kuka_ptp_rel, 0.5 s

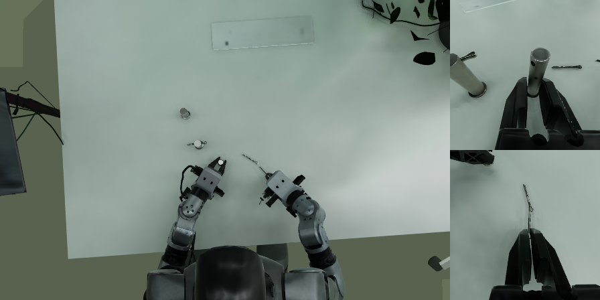R joints 2 -23 8 -38 -7 50 44, 215 -109 35, 51 50 -70, 70 -72 0, 2. L joints 1 10 -19 -25 4 32 -16, 260 23 36, 74 -51 -43, -57 -82 0, 13. Camera 235 13 1113, 5 0 -100, -3 -100 0

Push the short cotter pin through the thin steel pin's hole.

R: PTP_REL {A1 -7.97, A2 -3.72, A3 1.57, A4 -3.19, A5 1.26, A6 7.43, A7 5.65}
R: GRIP(0.0)
L: PTP_REL {A1 -2.86, A2 3.61, A3 2.07, A4 -2.44, A5 -2.40, A6 3.32, A7 -5.68}
L: GRIP(0.0)
